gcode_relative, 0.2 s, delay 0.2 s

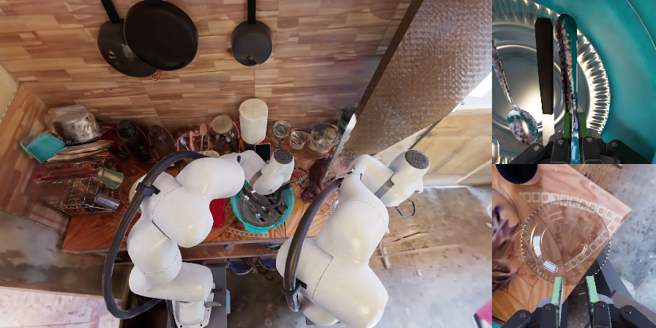R 271 -490 232, 4 -8 -100, -83 -56 1, 29. L 361 -106 109, -1 0 -100, 57 -82 -1, 11. Camera -91 28 1210, 49 0 -87, -5 -100 -2

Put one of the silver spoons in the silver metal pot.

T1 G91 G1 X-0.8 Y0.4 Z-0.4 A0.0 B0.2 C-0.2 S29.4
T2 G91 G1 X-0.7 Y2.5 Z18.4 A-0.1 B0.1 C0.2 S0.0
